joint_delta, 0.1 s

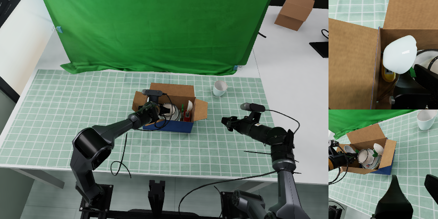R joints -12 61 -46 43 52 -31, 280 -234 222, 60 43 -67, 16 -89 -43, 50. L joints -39 103 -69 42 33 -67, 399 78 99, 61 -5 -79, -5 -100 2, 20. Camera -121 29 938, 52 1 -85, 6 -100 3

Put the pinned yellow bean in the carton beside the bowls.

R606582434523485745503 L496480487444554551501
